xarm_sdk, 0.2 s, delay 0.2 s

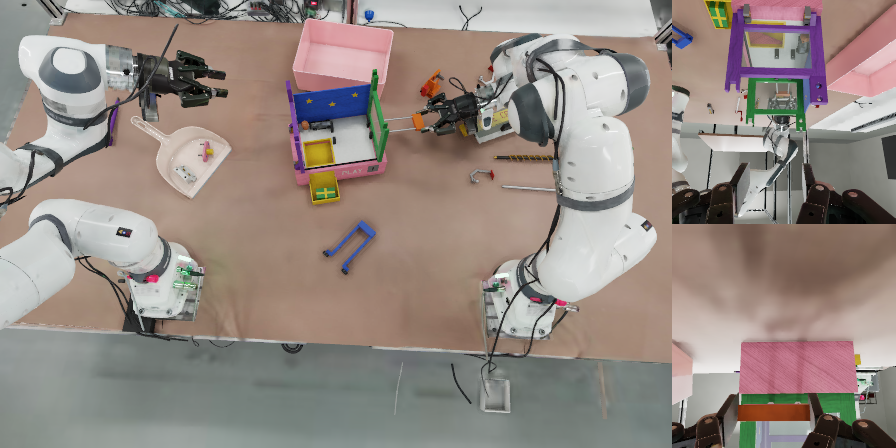R 501 -238 88, -20 92 -35, -98 -22 -1, 58. L 355 301 408, 25 -86 -44, 96 28 -1, 44. Camera -207 10 1090, 32 1 -95, 5 -100 1
right.set_servo_cartesian([501.3, -237.7, 88.3, -177.9, 69.6, -75.4])
right.set_gripper_position(585)
left.set_servo_cartesian([355.0, 300.9, 408.2, -179.0, 63.9, 107.2])
left.set_gripper_position(443)

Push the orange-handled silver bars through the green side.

right.set_servo_cartesian([492.7, -231.8, 102.9, -178.6, 70.4, -76.8])
right.set_gripper_position(177)
left.set_servo_cartesian([355.0, 300.9, 408.2, -179.0, 63.9, 107.3])
left.set_gripper_position(451)
